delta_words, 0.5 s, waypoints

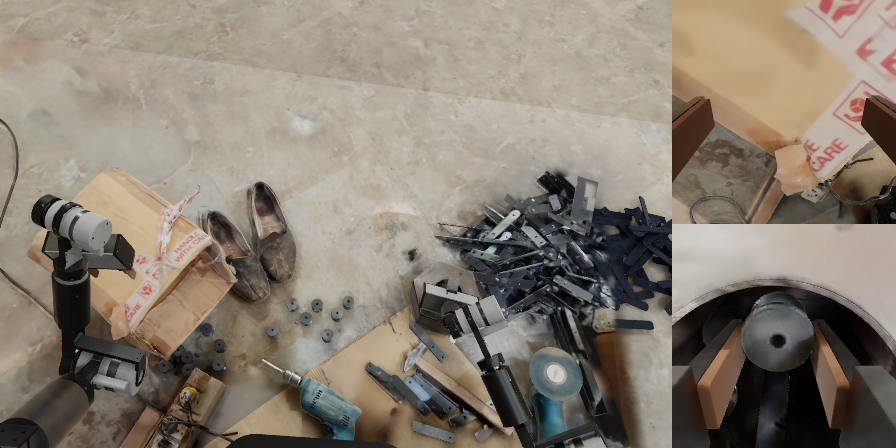R 313 1389 514, 17 79 59, 96 0 -28, 30. L -466 1110 443, 2 100 2, 100 -2 -5, 74. Camera 1445, 1 89 45, 100 -1 0

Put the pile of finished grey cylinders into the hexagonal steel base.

R right 0 tipaway 0 open 15
